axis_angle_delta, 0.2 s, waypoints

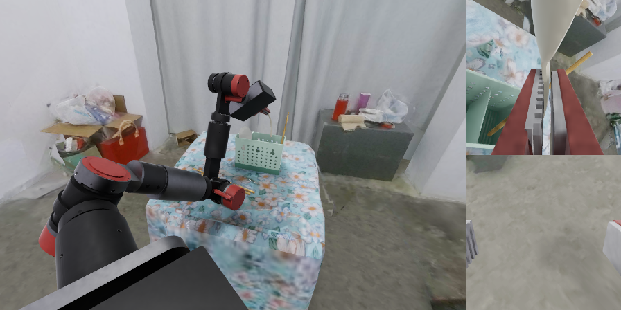R 601 -389 -164, 72 2 -69, 0 -100 -3, 70. L 646 605 269, 85 19 -49, 50 -58 64, 4. Base. Head 53 31. Camera 76 42 551, 51 69 -51, 81 -59 1

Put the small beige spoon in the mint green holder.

right position: 0.0 0.0 0.0; rotation: -0.47 -0.16 0.87 0.1
left position: 2.5 -1.8 0.4; rotation: 0.77 0.28 -0.57 16.2; gripper: 0.0
base: 0.0 0.0 0.0
head: -0.1 0.0
